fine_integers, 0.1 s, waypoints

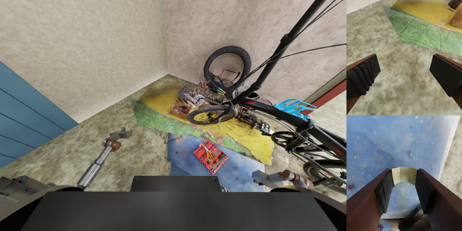R 273 -662 50, 0 -1 -100, -53 -85 1, 30. L 651 455 220, 73 0 -68, 1 -100 1, 72. Base. Camera 154 0 1004, 66 2 -75, 0 -100 -2
27303,-66231,4964,30162,-8568,26,3021,65062,45469,21958,28754,233,12445,7200,0,0,0

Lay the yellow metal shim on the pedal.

24014,-63240,11253,30125,-8635,12,2494,65061,45426,21955,28726,231,12451,7200,-1,1,1
